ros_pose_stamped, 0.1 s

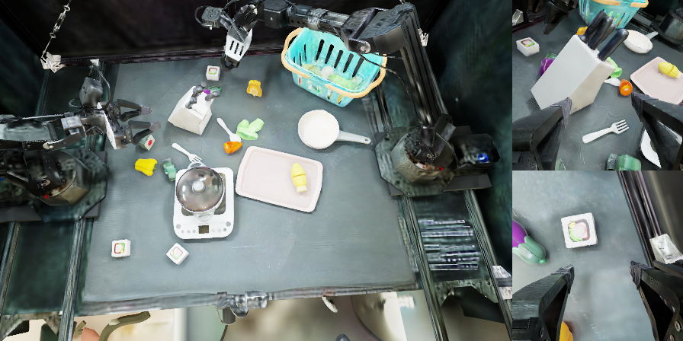R 358 25 50, 8 44 -89, 95 -31 -7, 58. L 116 216 144, 36 -87 -34, -83 -47 31, 62. Camera -300 -20 808, 36 -2 -93, -7 -100 -1
right_pose: {position: {x: 0.3582, y: 0.0247, z: 0.0495}, orientation: {x: -0.793, y: -0.565, z: -0.165, w: 0.160}}
right_gripper: {position: 0.0577}
left_pose: {position: {x: 0.1155, y: 0.2155, z: 0.1440}, orientation: {x: 0.748, y: -0.334, z: 0.419, w: 0.393}}
left_gripper: {position: 0.0624}

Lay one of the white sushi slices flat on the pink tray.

right_pose: {position: {x: 0.3564, y: 0.0234, z: 0.0498}, orientation: {x: -0.794, y: -0.564, z: -0.163, w: 0.161}}
right_gripper: {position: 0.0589}
left_pose: {position: {x: 0.1156, y: 0.2154, z: 0.1442}, orientation: {x: 0.747, y: -0.334, z: 0.419, w: 0.393}}
